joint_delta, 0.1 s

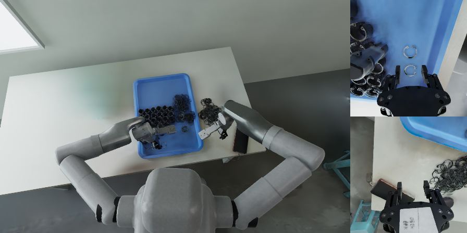R joints 118 47 -132 -104 21 16 64, 390 -228 126, 0 0 -100, 88 48 0, 44. L joints -76 49 92 -115 -67 68 -10, 342 106 71, 8 -23 -97, -93 -36 1, 43. Camera 24 -5 1199, 39 2 -92, 3 -100 -1

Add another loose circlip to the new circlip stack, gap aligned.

R514527485488470450506499 L417436595523517496455501
